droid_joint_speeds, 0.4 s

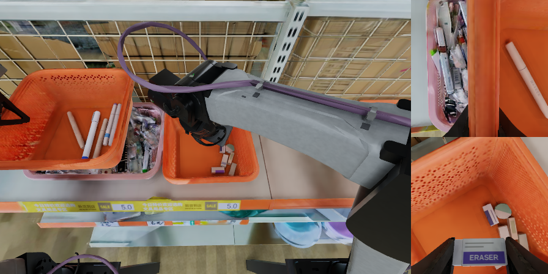R joints 51 120 105 -69 30 77, 336 -32 141, 45 -25 -86, -47 -88 1, 41. L joints 27 88 85 -73 20 20, 307 402 221, 36 -21 -91, 3 -97 23, 13. Camera 53 4 553, 53 -2 -85, -1 -100 1

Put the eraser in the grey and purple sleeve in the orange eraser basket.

[0.01, 0.16, -0.17, 0.34, -0.03, -0.01, 1.00, 0.00, 0.00, 0.00, 0.00, 0.00, 0.00, 1.00]
